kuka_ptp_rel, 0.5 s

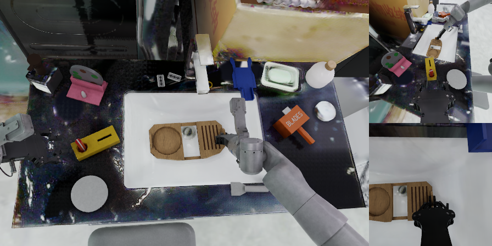R joints 23 53 -51 -95 86 35 -37, 461 -286 52, 50 1 -86, 4 -100 1, 6. L joints -100 82 123 -108 -59 6 -41, 382 199 262, 27 -74 -62, -94 -34 -1, 31. Camera 161 -5 1012, 34 -14 -93, -7 -99 13

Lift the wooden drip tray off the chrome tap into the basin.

R: PTP_REL {A1 -0.08, A2 -1.03, A3 -0.74, A4 2.00, A5 -1.53, A6 -0.86, A7 1.40}
R: GRIP(0.0)
L: GRIP(31.7)
